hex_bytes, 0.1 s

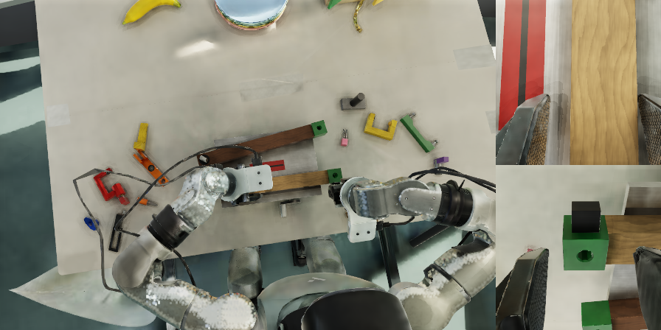R 198 699 63, -2 98 19, -99 1 -14, 40. L 23 745 73, 58 81 8, 14 -1 -99, 42. Camera 833, 0 99 16, 100 0 0

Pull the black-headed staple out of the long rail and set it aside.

8008008008008008007E4800800800800800800776
